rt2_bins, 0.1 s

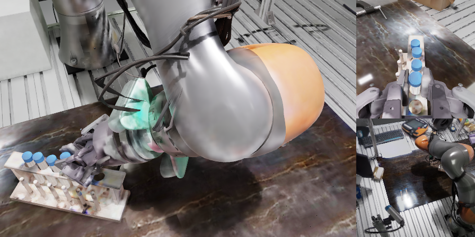R 487 -137 130, -48 -66 -58, -81 59 1, 19. Camera 866 -88 607, -60 27 -75, 41 91 0

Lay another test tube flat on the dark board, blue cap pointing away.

0 128 128 132 128 128 128 254
